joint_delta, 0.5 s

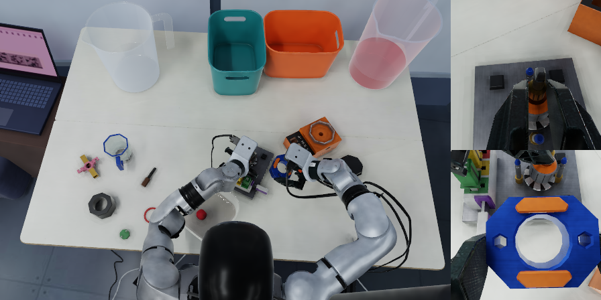R joints -101 -72 118 13 80 0 41, 339 -136 93, 29 65 -70, 92 -40 0, 72. L joints -62 15 -39 14 -63 47 31, 388 -50 71, 68 -43 -59, -51 -86 3, 13. Camera -16 21 990, 41 1 -91, 5 -100 1

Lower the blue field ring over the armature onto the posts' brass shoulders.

R500500500500500500500484 L505499493505508492496487
